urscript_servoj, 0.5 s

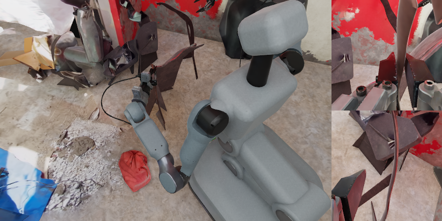R joints -132 -39 80 54 69 8 -53, 711 -336 557, 53 57 -63, 85 -41 34, 70. L joints 72 -59 -44 -113 -37 22 51, 466 144 532, 60 -80 -1, -79 -60 13, 9. Camera -229 570 1460, 41 -29 -86, -58 -81 0
servoj([-2.3016, -0.6740, 1.3882, 0.9477, 1.2123, 0.1390, -0.9229]) # right
rq_move(79) # right
servoj([1.2626, -1.0377, -0.7608, -1.9794, -0.6378, 0.3885, 0.8920]) # left
rq_move(231) # left

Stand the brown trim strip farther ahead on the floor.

rq_move(76) # right
servoj([0.9335, -0.8968, -0.7094, -1.5046, -0.6694, 0.3231, 1.0895]) # left
rq_move(255) # left
